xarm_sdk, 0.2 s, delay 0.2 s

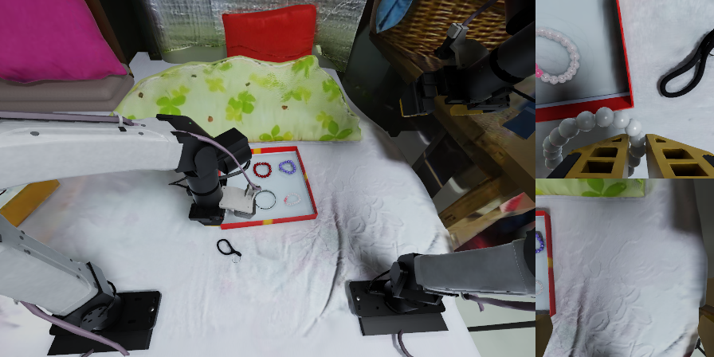R 278 -353 309, 47 0 -88, 1 -100 1, 94. L 181 96 80, 0 0 -100, -100 5 0, 9. Camera -75 -1 556, 61 -6 -79, -5 -100 3
right.set_servo_cartesian([278.1, -353.2, 309.3, 179.6, -28.2, 1.0])
right.set_gripper_position(848)
left.set_servo_cartesian([180.9, 96.5, 80.2, -180.0, -0.3, -93.1])
left.set_gripper_position(81)

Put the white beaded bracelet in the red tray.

right.set_servo_cartesian([278.2, -353.1, 309.6, 179.6, -28.3, 0.9])
right.set_gripper_position(850)
left.set_servo_cartesian([245.3, 73.8, 75.7, -181.2, 0.9, -78.1])
left.set_gripper_position(0)
